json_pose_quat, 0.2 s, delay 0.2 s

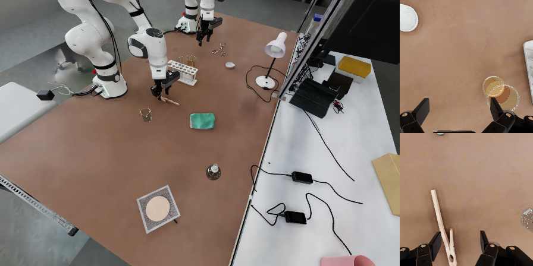R 347 -488 78, 0 0 -100, -19 -98 0, 61. L 365 26 178, 0 0 -100, -23 -97 0, 89. Camera 828 -1091 760, -20 55 -81, 90 44 7
{"right": {"position": [0.347, -0.488, 0.078], "rotation": [0.001, 0.995, -0.098, 0.001], "gripper": 0.061}, "left": {"position": [0.365, 0.026, 0.178], "rotation": [0.001, -0.993, 0.116, 0.001], "gripper": 0.089}}

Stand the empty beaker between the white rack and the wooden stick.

{"right": {"position": [0.332, -0.547, 0.094], "rotation": [0.001, 0.981, -0.192, -0.001], "gripper": 0.080}}
